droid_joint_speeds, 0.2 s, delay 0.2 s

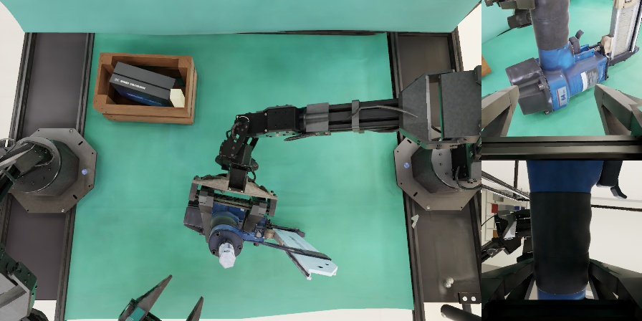R joints -4 29 -2 79 76 59, -156 46 194, -94 22 -28, -19 -97 -11, 50. L joints -61 39 -5 67 107 -117, -256 124 147, 82 -56 -14, -58 -78 -22, 68. Camera -132 21 781, 20 -1 -98, -1 -100 1

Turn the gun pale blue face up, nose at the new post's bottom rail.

[0.39, 0.04, -0.33, -0.75, -0.24, 0.53, 0.89, -0.17, -0.06, 0.10, -0.01, -0.06, 0.02, 0.00]
